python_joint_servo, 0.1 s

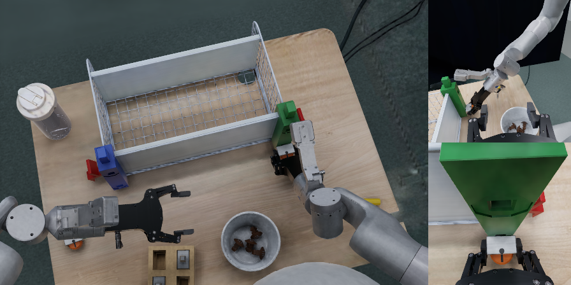R joints -3 31 -39 -98 50 21 -40, 418 -178 35, 72 0 -70, 0 -100 0, 40. L joints -63 69 97 -101 -60 -27 -56, 290 86 303, -13 -97 -19, -99 15 -7, 59. Camera 110 77 1217, 30 -8 -95, -25 -97 0
right.servo_j([-0.056, 0.533, -0.674, -1.713, 0.875, 0.362, -0.698])
right.gripper.move(0.040)
left.servo_j([-1.105, 1.197, 1.696, -1.755, -1.052, -0.475, -0.970])
left.gripper.move(0.059)

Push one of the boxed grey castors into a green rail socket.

right.servo_j([-0.041, 0.528, -0.672, -1.702, 0.880, 0.372, -0.694])
right.gripper.move(0.037)
left.gripper.move(0.060)
